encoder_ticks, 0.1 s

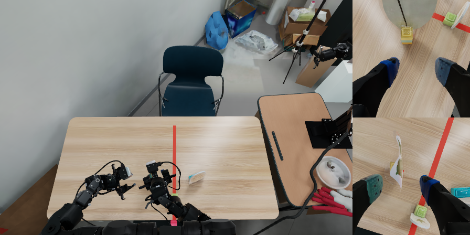R joints 14 -8 -55 103 -17 -32 -86, 271 66 208, 61 14 -78, 31 -95 7, 45. L joints -23 -79 51 98 -47 -43 10, 249 180 190, 25 -64 -73, -93 -38 1, 45. Camera 1 -19 1253, 48 -1 -88, -2 -100 0
2210,1954,1426,3224,1850,1683,1068,45,1782,1151,2632,3159,1511,1562,2167,45

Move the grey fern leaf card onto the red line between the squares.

2219,1948,1421,3248,1839,1688,1051,46,1782,1151,2632,3159,1511,1562,2167,46
